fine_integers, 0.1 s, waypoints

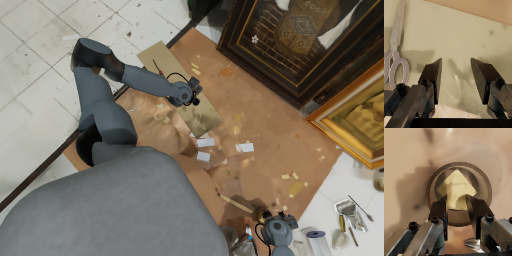R 343 -318 60, 17 -5 -98, -28 -96 0, 22. L 382 394 134, 34 12 -93, 31 -95 0, 33. Camera 108 11 1199, 15 23 -96, 84 -55 0
34304,-31790,6038,30744,-4453,2752,2211,38198,39368,13379,-29905,-4796,-5607,3281

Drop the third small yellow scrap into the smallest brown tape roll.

34054,-32137,5414,30686,-4476,2684,3490,38168,39348,13369,-29930,-4780,-5589,3292
